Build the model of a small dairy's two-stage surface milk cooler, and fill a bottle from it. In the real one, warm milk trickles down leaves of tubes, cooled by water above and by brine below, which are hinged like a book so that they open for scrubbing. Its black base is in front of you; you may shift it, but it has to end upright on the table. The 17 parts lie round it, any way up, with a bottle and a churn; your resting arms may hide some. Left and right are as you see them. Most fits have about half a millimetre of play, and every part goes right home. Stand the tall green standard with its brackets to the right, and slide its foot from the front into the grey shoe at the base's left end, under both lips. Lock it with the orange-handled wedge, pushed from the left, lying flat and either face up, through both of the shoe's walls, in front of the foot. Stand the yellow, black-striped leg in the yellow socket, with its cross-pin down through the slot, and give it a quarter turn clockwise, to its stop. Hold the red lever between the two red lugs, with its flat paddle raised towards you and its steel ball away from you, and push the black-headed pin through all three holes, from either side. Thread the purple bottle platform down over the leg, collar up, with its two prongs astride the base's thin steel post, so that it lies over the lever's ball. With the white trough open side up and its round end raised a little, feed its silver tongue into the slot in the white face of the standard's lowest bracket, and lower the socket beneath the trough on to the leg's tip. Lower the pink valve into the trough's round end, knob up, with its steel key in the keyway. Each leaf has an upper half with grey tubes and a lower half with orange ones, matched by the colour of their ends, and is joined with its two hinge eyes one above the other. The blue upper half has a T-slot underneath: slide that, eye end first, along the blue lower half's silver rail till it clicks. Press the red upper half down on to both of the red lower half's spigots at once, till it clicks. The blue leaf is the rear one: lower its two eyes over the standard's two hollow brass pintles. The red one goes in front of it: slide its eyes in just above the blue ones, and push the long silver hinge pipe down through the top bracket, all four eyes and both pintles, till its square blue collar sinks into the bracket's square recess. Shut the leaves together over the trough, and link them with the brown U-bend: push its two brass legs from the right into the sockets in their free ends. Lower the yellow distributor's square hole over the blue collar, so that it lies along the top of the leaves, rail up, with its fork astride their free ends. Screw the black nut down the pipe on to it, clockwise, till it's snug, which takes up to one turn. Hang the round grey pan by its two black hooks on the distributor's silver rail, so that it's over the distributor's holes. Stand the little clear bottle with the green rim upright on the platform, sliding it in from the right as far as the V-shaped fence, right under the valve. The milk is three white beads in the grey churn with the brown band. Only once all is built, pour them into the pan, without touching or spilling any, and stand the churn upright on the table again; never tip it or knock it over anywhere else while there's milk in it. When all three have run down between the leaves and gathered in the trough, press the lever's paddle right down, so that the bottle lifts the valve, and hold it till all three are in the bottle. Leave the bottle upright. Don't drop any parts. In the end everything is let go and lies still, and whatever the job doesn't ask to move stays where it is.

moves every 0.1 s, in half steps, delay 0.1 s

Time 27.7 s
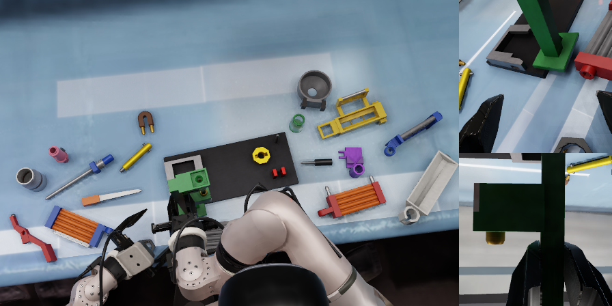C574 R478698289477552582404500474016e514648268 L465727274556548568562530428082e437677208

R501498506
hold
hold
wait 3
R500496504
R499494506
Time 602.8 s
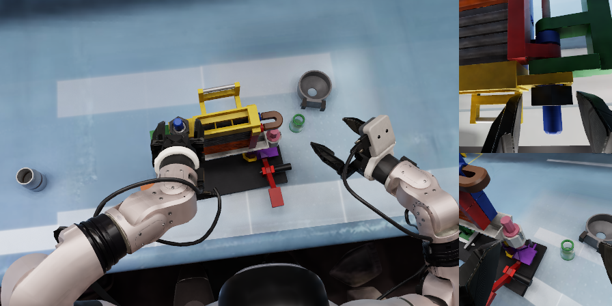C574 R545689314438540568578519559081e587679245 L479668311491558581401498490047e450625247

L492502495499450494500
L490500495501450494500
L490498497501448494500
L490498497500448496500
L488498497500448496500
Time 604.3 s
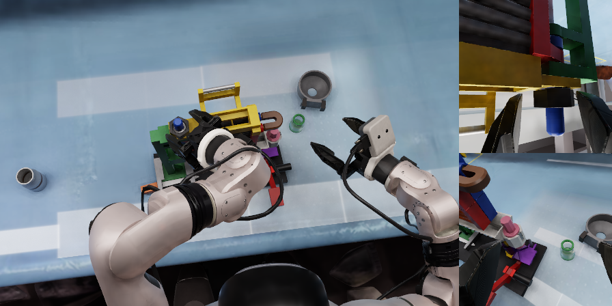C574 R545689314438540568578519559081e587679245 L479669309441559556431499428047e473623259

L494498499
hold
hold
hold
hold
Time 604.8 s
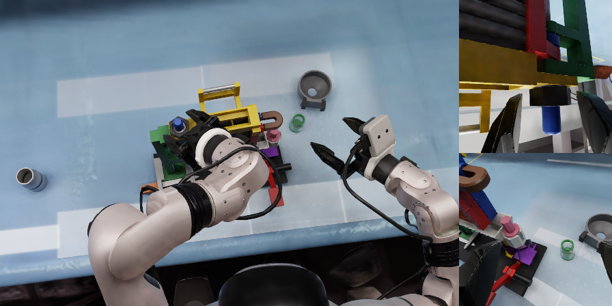C574 R545689314438540568578519559081e587679245 L478669309440558555432499427047e472622259

L500500500500500500460
L500500500500500500460
L500500500500500500466
L500500500500500500466
L500500500500500500466
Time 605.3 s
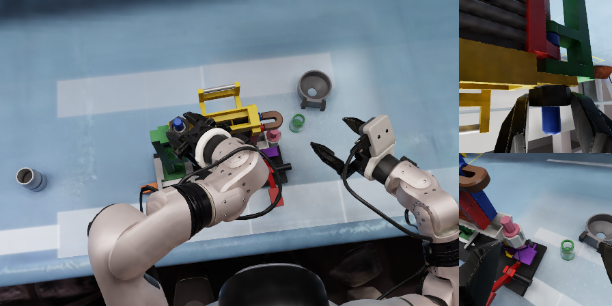C574 R545689314438540568578519559081e587679245 L478669309440558555432499427034e472622259

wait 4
L502500500500516500490
L502502502500532500490
L504502502500544502490
L506502503502548504490
L508502503500550504490
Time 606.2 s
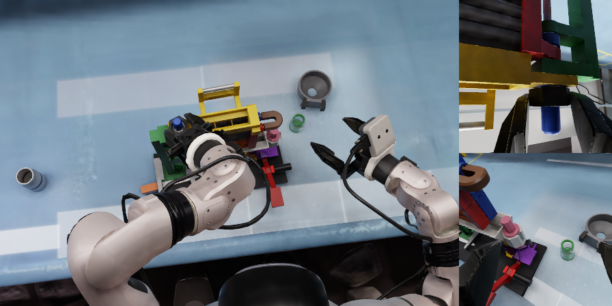C574 R545689314438540568578519559081e587679245 L478669310452559565420501440034e466621256

L508502501500550504490
L508502501502550504490
L508502501501548506490
L508502501501548506490
L508502501501550506490
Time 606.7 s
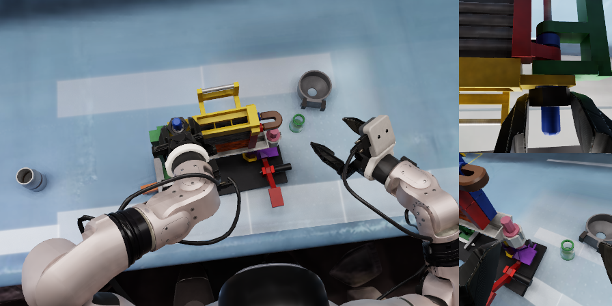C574 R545689314438540568578519559081e587679245 L478669310478559577404502471034e455622249

L508502501501550506490
L508502501501550506490
L506502501499546506490
L504502500499540506490e469526487
L504502500499524506490e480520496
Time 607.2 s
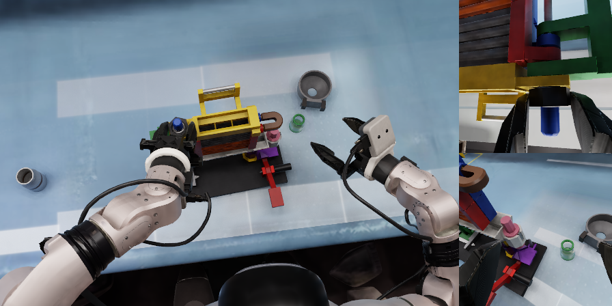C574 R545689314438540568578519559081e587679245 L479669310506559581400502506034e446626242

L504502500502512504490
L506500501502506504490
L504500500
L504502500
L504502500
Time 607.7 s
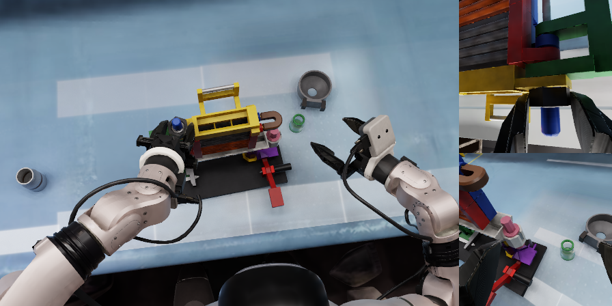C574 R545689314438540568578519559081e587679245 L479669310511559580401501513034e444628241

hold
hold
L502502500500500502514
L502500500500500502514
L502500500498500500512
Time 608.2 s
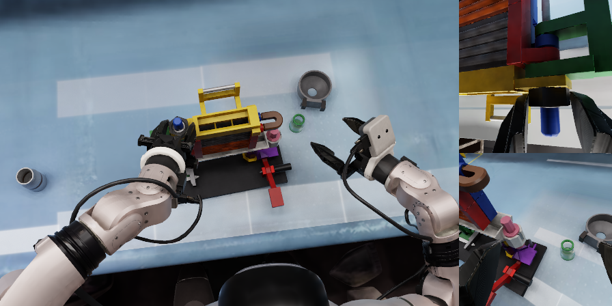C574 R545689314438540568578519559081e587679245 L479669311511559580401500514040e444628242

hold
hold
hold
hold
hold
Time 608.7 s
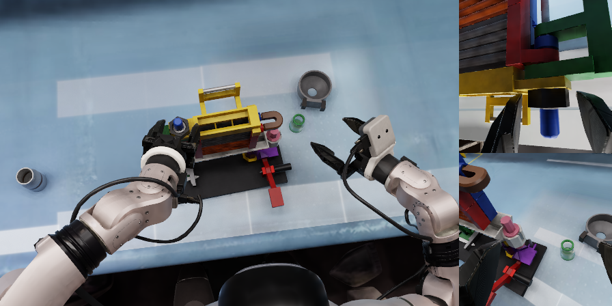C574 R545689314438540568578519559081e587679245 L479669311511559580401500514047e444628242

hold
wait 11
L496488483
L493476469
L495474457
L497482453
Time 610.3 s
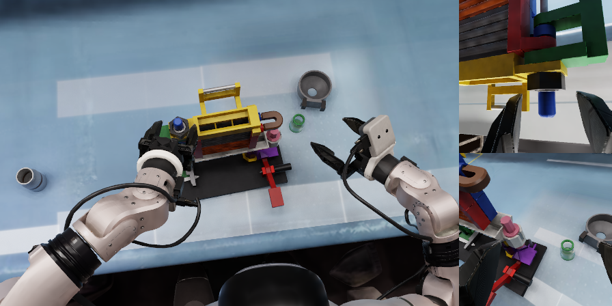C574 R545689314438540568578519559081e587679245 L479665308511557581401500513047e443628239

L497494470
L498504484
L499508494
L500506496
L500506498
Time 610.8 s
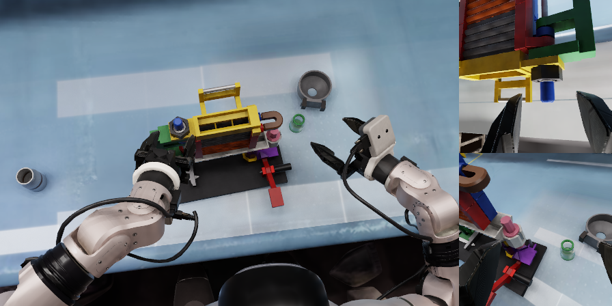C574 R545689314438540568578519559081e587679245 L478663303511558580401500514047e441629235

L500506498
L498504500
hold
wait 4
R500520514500504498500
R501540528498508498500
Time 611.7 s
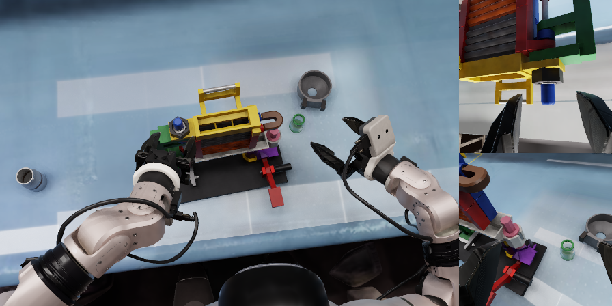C574 R545690315438540568578520559081e587680245 L478663303512559580401500514047e441629235

R502562536499512494500
R504574537499512490500
R503570530501510488500
R499572526502508486500
R498576520502506482500
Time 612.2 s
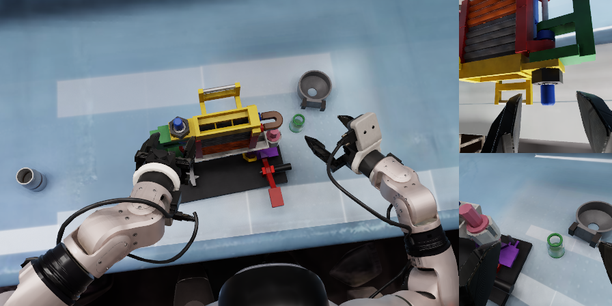C574 R545703321446543572583517553081e583685247 L478663303512559580401500514047e441629235

R496578518504506482500
R497554512504502486500
R493544509505500487500
R489542509505498487500
R487540509505498489500
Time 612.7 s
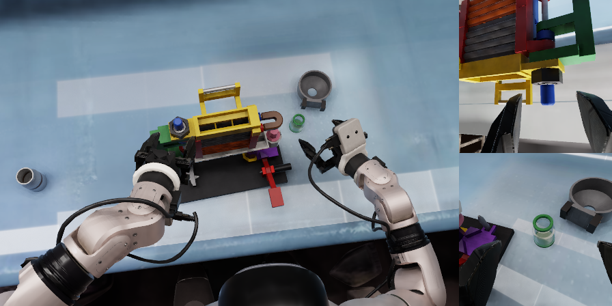C574 R545717324453548574586508550081e580689248 L478663303512559580401500514047e441629235

R489534507505498490500
R491526505503498492500
R489518507503496494500
R487512511502496496500
R485510510
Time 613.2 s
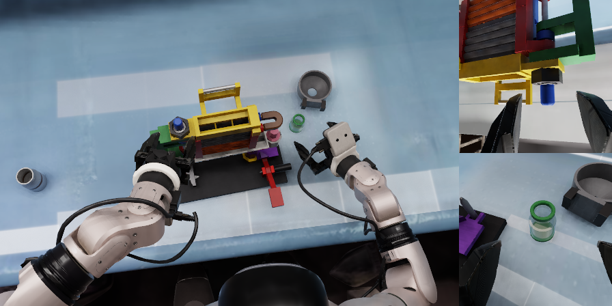C574 R544724325456550575587502550081e577692249 L478663303511559580401500514047e441629235

R483510510
R483510510502496498500
R485508508
R487504505
R488500501
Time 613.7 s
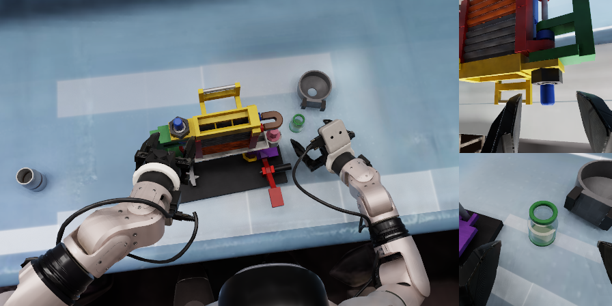C574 R543727327456550575586500550081e575693251 L478663303511559580401500514047e441629235

R488496501
R488496501
R488496501
R490494501
R492496501
R494496501
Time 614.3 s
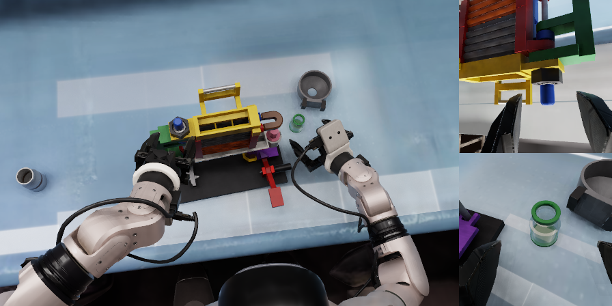C574 R542727327456550575586500551081e574693251 L478663303511559580401500514047e441629235

hold
hold
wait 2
R493506511500500500469
R488512519500500500468
R490518521500502498481
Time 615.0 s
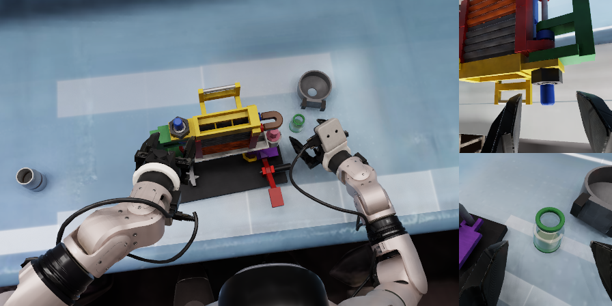C574 R540726329454548575585500552061e573693252 L478663303511559580401500514047e441629235

R496520516
R496516514
R497514512
R499510506
R497510506
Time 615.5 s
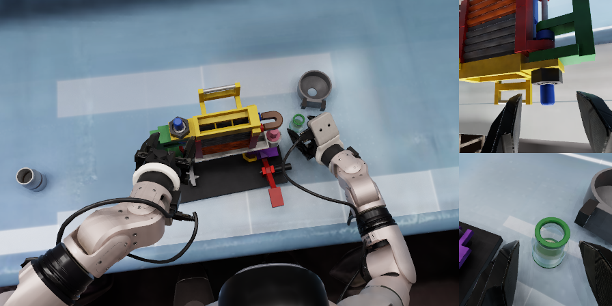C574 R538729332455549575586499551050e570693256 L478663303511559580401500514047e441629235

R495510510
R495510511
R499510506
R502506502
hold
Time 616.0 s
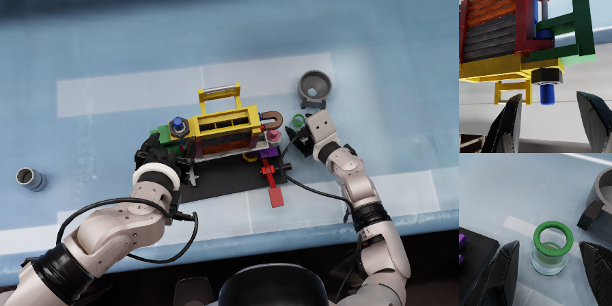C574 R537731334456549575586499551050e568693258 L478663303511559580401500514047e441629235

hold
hold
R500502500500500500460
R500502500500500500460
R498500500500500500465
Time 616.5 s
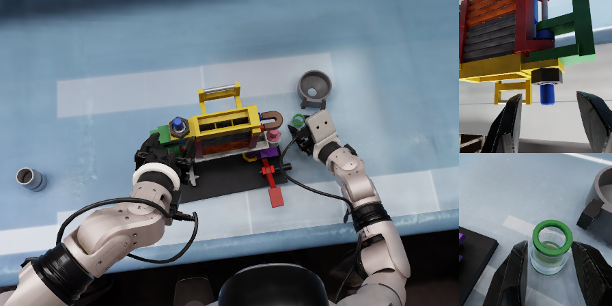C574 R537731334456549575586499551034e568693258 L478663303511559580401500514047e441629235

R498500500500500500469
R500500500500500500469
R500500500500500500469
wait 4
R500474502 L509524493487502491500
R502448504 L518548486474502483500
R493438493502488502490 L526562479464502476500
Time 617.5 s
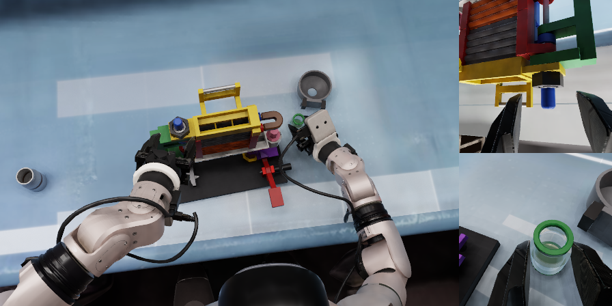C574 R537729334455550575585498552032e569693258 L479666303513562578401503514047e441629236

R486442482504476504490 L533560475461502474500
R482468466502462502490 L535556474461502470500
R485492456500456502490 L537552472463502470500
R490510447498454500490 L538548468463500470500
R496514443498456498490 L540544468463498470500
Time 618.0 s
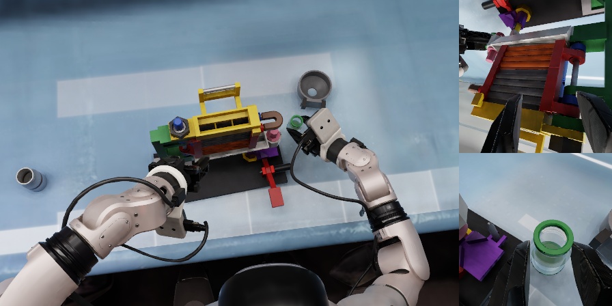C574 R534721328439548563571499570032e574689257 L485679297528577557404526511047e442630240

R485512452498468498490 L540540468463498468500e500516522
R472508465500480498490 L540536468463496468500e498518522
R476504481500492500490 L542524468465496466507
R489500493 L543518471467496466507
L543518471467494466506
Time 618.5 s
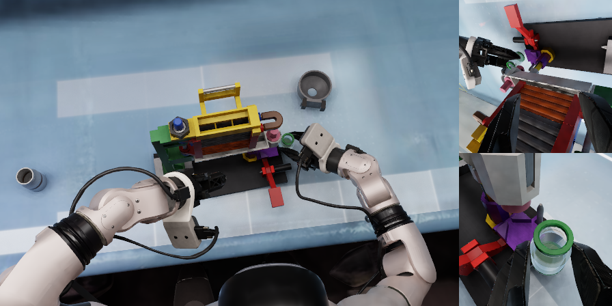C574 R529723320428549549555498583032e576688256 L492689291544582536412548498052e442633245

R506502501 L543516471467494466500
R506500501 L541512472465490466500
R506500501 L539510474465490466500
R506500501 L539508476465488466506
R504498502 L539506478467488466506
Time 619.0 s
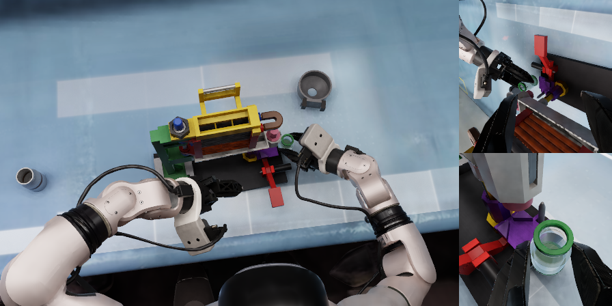C574 R529723320428550549556499583032e576689256 L500694285561577520427564478057e442636250

R504498502 L538502482467486466506
L536500486467484466500
L533496490467482466500
L531496491467480466500
L529494495467480468505
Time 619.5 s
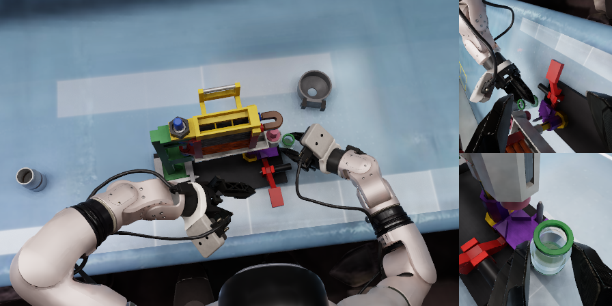C574 R530723320429550549556498583032e576688255 L506696282576564510446571454064e443641254

L526496499467478468505
L524494503469478468505e495532508
L524494505469476468500e493534505
L523490511471476469500
L521488514473474471500
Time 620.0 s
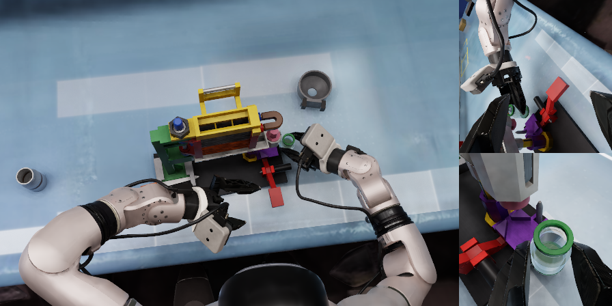C574 R530723320429550549556498583032e576688255 L510699281586550510470565430071e442648256

L517492514473474471505
L514494516471472471505
L510498517471472473505
L508500519471470473500
L504502521473470475505
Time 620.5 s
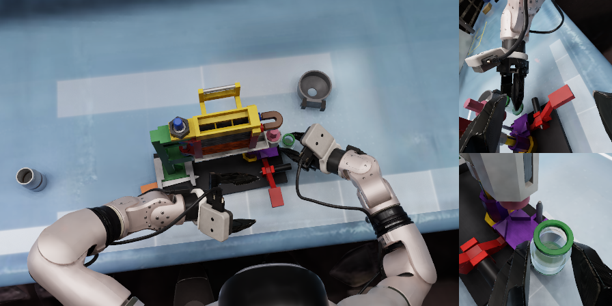C574 R530723320429550549556498583032e576688255 L512701284591537519497550414077e442654257

L502506522473468475500
L500508522472468477500
L498510522472468477500
L493514523472468479500
L489518523472466479500
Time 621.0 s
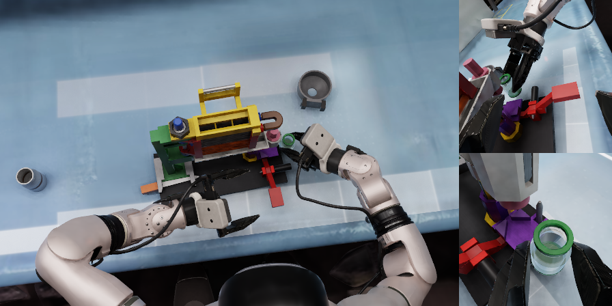C574 R530723320429550549556498583032e576688255 L511706288589530534525529408081e442661258

L486522521472464481500
L484524518472464483500
L484524516473468485500
L487520513477474487500e496526485
L489516511483478488500e495522487
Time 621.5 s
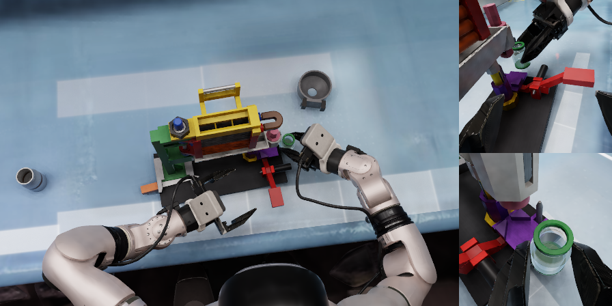C574 R530723320429550549556498583032e576688255 L508714291582530549550506413081e442668256

L493506509489484491500
L495502508493488493500
L498502504493490493500
L496506502491490493500
L496506502491490493500
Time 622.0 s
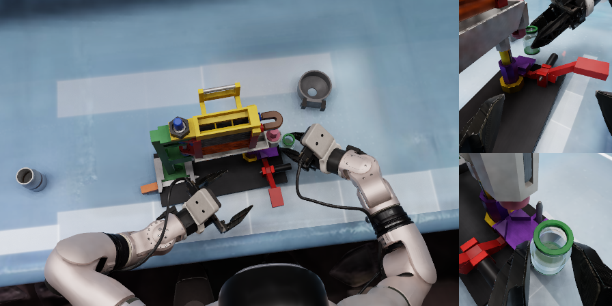C574 R530723320429550549556498583032e576688255 L505718292577532555559497419081e442671255

L496504504491488493500
L498502502492490495500
L502498502494494495500
L504494498
L506494497
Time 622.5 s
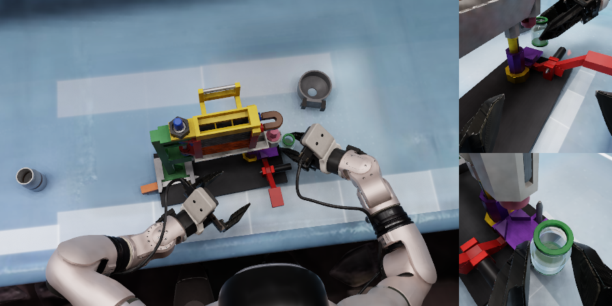C574 R530723320429550549556498583032e576688255 L504720293574533559564493423081e442672254

L506494497
L504494498
L506492497
L504492496
L502494498
hold
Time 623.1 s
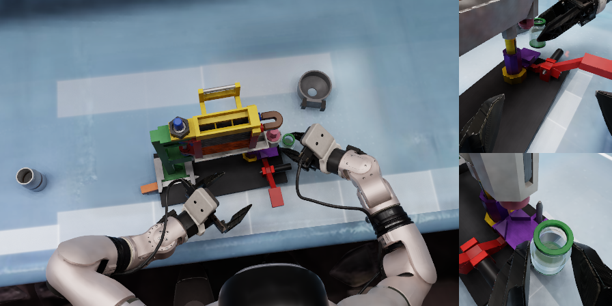C574 R530723320429550549556498583032e576689255 L504720293574533558564491423081e442672254

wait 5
R492500499
R486500496
R480500496
R477502493
R477506491
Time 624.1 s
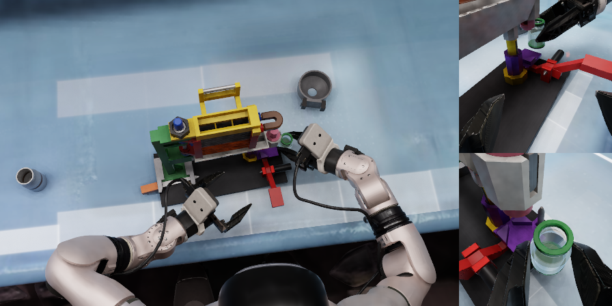C574 R528723320429549550557498582032e576689255 L504719293574533558564491424081e442672254

R475504493
R477504493
R477504493
R481500494
R481500494
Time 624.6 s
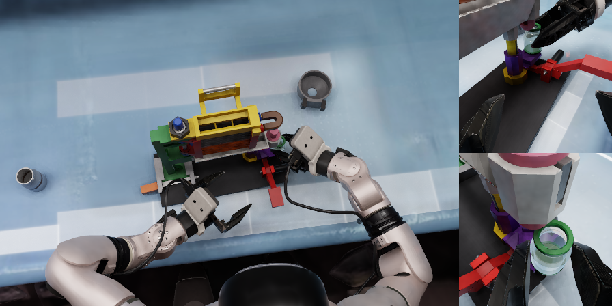C574 R525723319429549550557498582032e574690256 L504719293574533558564491424081e442672254

R480500496
R482502496
R486502496
R490500497
R492500497
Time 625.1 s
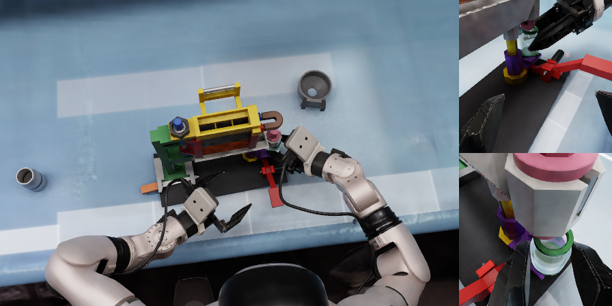C574 R523723319429549550557498582032e574690256 L504719293574533558564491424081e442672254

R492500497
R492500497
R496500498
hold
hold
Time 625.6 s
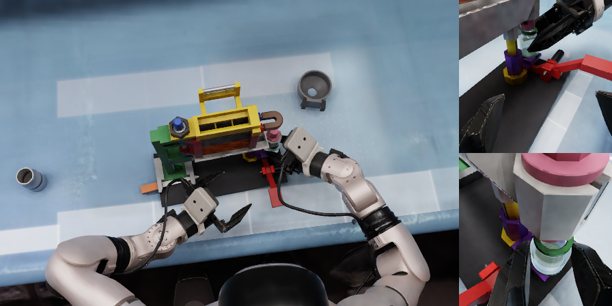C574 R522723318429550550556498583032e574690256 L504719293574533558564491424081e442672254

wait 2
R498500500
hold
R496502500
R494502499
R492502499
R494502499
R496502500
R496500500
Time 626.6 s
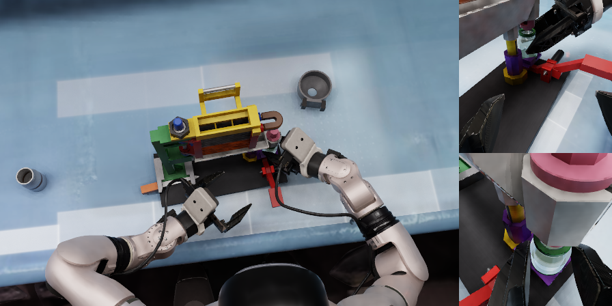C574 R521723318429550550556499583032e573691256 L504719293574533558564491424081e442672254

hold
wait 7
R498500500500498502516
R498500498500498502516
R498500500500500502513
R508502503
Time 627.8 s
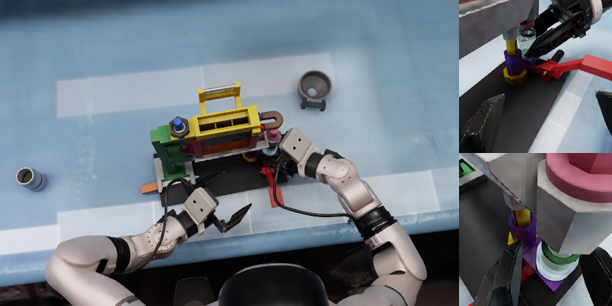C574 R519723318428549549555499583045e573691256 L504719293574533558564491424081e442672254

R508502503
R508502501
R506502501
R504500500
hold
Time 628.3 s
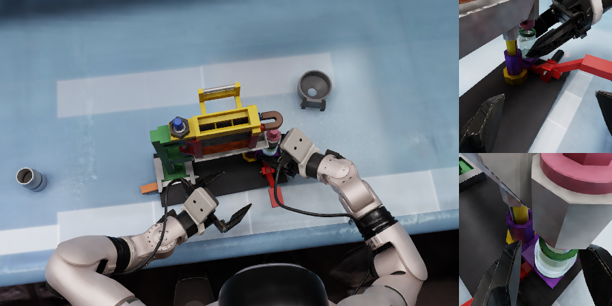C574 R520724318428549549556499583046e573691256 L504719293574533558564491424081e442672254

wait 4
R515488492
R530478481500500498500
R535472476
R529470475
R516478486
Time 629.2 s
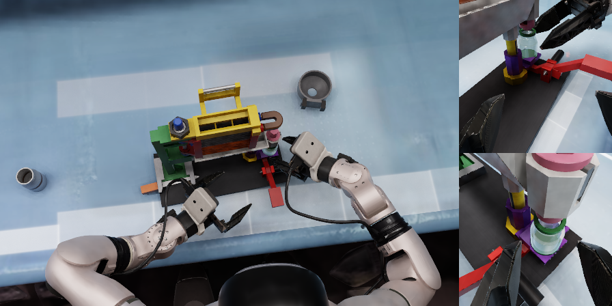C574 R526721315430550550557497582046e577689253 L504719293574533558564491424081e442672254

R505488492
R498496498
hold
hold
R521496512496514498500
R542490525494530497500
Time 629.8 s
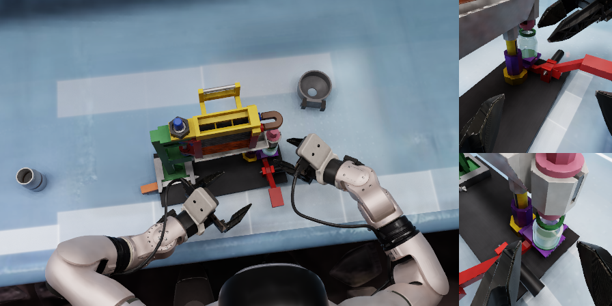C574 R528718314429550550557498582046e580687251 L504719293574533558564491424081e442672254

R555486534492540497500
R558484537490544497500
R558486537488544497512
R556488536488544497512
R548492535490544497513
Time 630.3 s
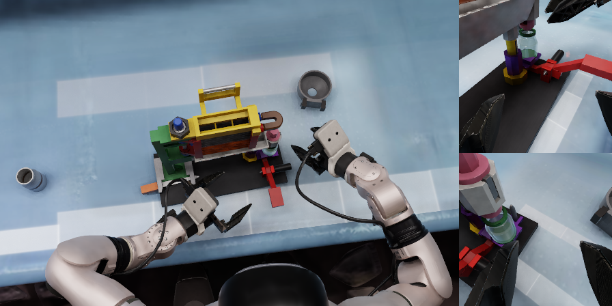C574 R539716321448555565578501562054e580686252 L504719293574533558564491424081e442672254

R543496533490544497508
R535504532488546497511
R529508529489546495508
R519516526487544495511
R513522526489544495507
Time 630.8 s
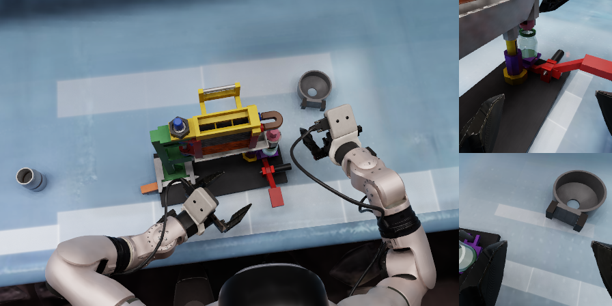C574 R546716328473561574595503532072e575688256 L504719293574533558564491424081e442672254

R505528525489544495510
R502530522489544495507
R501530524489540493500
R502528522491534493500
R502524522493528493500
